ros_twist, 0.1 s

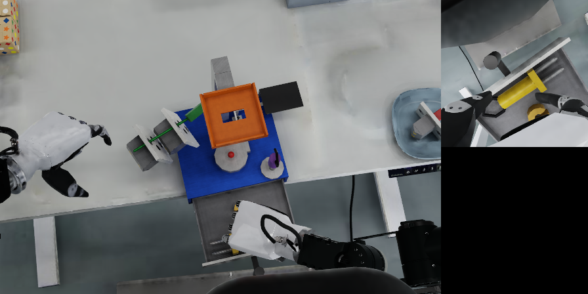R 243 -27 76, -10 7 -99, 43 90 2, 47, tips -15 111 193, -15 183 201, -26 128 150, -48 134 144, -69 139 137. L 368 221 193, -26 -58 -77, 91 -40 0, 83, tips 57 104 193, 57 206 200, 60 136 146, 80 139 136, 101 145 128. Camera 95 35 1181, 29 -1 -96, -5 -100 0

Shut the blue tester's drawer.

right_twist: {linear: {x: -0.023, y: -0.010, z: -0.003}, angular: {x: 0.01, y: 0.06, z: 0.02}}
right_gripper: {position: 0.041}
right_thumb: {thumb_x: 0.000, thumb_y: 0.000, thumb_z: 0.000}
right_index: {index_x: 0.000, index_y: 0.000, index_z: 0.000}
right_middle: {middle_x: 0.000, middle_y: 0.000, middle_z: 0.000}
right_ring: {ring_x: 0.000, ring_y: 0.000, ring_z: 0.000}
right_little: {little_x: 0.000, little_y: 0.000, little_z: 0.000}
left_twist: {linear: {x: 0.000, y: 0.000, z: 0.000}, angular: {x: 0.00, y: 0.00, z: 0.00}}
left_gripper: {position: 0.086}
left_thumb: {thumb_x: 0.000, thumb_y: 0.000, thumb_z: 0.000}
left_index: {index_x: 0.000, index_y: 0.000, index_z: 0.000}
left_middle: {middle_x: 0.000, middle_y: 0.000, middle_z: 0.000}
left_ring: {ring_x: 0.000, ring_y: 0.000, ring_z: 0.000}
left_little: {little_x: 0.000, little_y: 0.000, little_z: 0.000}
